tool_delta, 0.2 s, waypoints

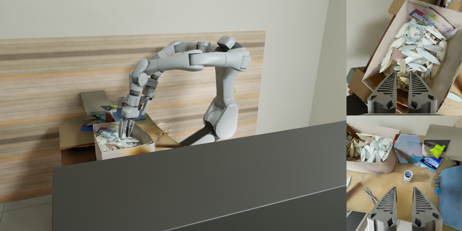R -225 691 1972, -38 89 -25, -57 -1 82, 59. L -275 687 1563, -26 96 -8, 61 23 76, 43. Camera 830, 0 34 94, 100 0 0

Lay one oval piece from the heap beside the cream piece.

R500500500501500500501 L500500511500500500499
